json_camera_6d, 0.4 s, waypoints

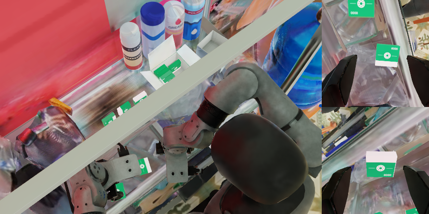R 36 109 957, 2 27 96, -100 2 1, 59. L -107 182 895, 27 30 92, 31 87 -37, 59. Camera 959, 0 -39 -92
{"right": {"position": [0.036, 0.109, 0.957], "rotation": [0.020, 0.963, -0.269, -1.000, 0.023, 0.010], "gripper": 0.059}, "left": {"position": [-0.107, 0.182, 0.895], "rotation": [0.911, -0.384, -0.148, 0.308, 0.874, -0.375], "gripper": 0.059}}

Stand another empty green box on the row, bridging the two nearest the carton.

{"right": {"position": [0.031, 0.111, 0.976], "rotation": [0.007, 0.964, -0.267, -1.000, 0.010, 0.013], "gripper": 0.060}, "left": {"position": [-0.107, 0.182, 0.895], "rotation": [0.912, -0.383, -0.147, 0.307, 0.875, -0.374], "gripper": 0.060}}
